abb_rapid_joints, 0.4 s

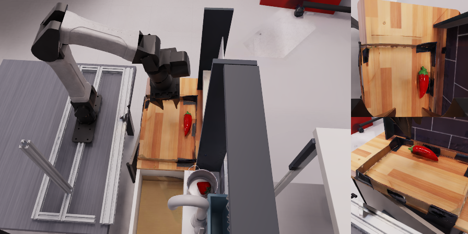R joints 1 84 64 -59 -12 -89, 294 -2 122, 19 21 -96, 98 1 20, 44. Camera 341 -543 934, -2 53 -85, 100 6 1
MoveAbsJ [1.3,84.4,64.5,-58.6,-11.7,-89.2], vmax, fine, tool0;
g_MoveTo 43.8;

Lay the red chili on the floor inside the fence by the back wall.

MoveAbsJ [1.4,83.4,66.0,-61.2,-11.8,-88.6], vmax, fine, tool0;
g_MoveTo 43.7;
